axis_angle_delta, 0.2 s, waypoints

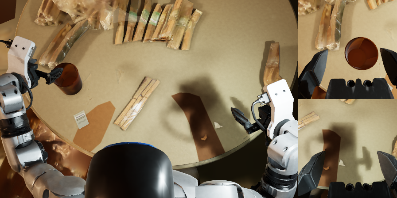R 239 -273 188, 71 33 -62, 39 -92 -4, 84. L 372 272 156, 70 -32 -63, -36 -93 7, 84. Camera 2 -9 850, 36 -1 -93, -1 -100 1

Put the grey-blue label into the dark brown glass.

left position: -0.8 -0.5 -0.3; rotation: 0.34 0.29 -0.89 2.9
